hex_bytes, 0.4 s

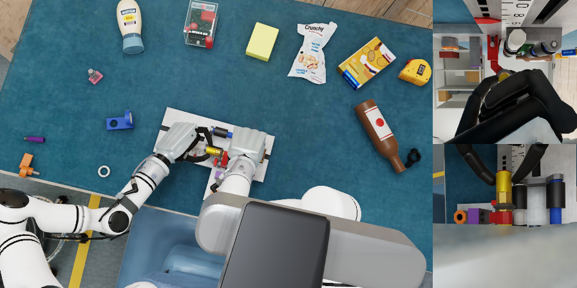R 50 1037 170, -40 91 -14, 26 26 93, 15, tips -30 86 132, -34 116 131, -30 80 72, -46 83 67, -64 89 60. L -18 1035 188, 91 34 -22, 24 0 97, 17, tips 33 84 132, 38 117 130, 32 81 71, 49 85 65, 65 90 57. Camera 1125, 0 98 19, 100 0 0

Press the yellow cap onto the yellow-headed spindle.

8077FB7FC7F97F87E5AF47F97D98117F883B8198008008008008008008008008008008048007EF7FB7FDAA78067D9810806836815800800800800800800800800800
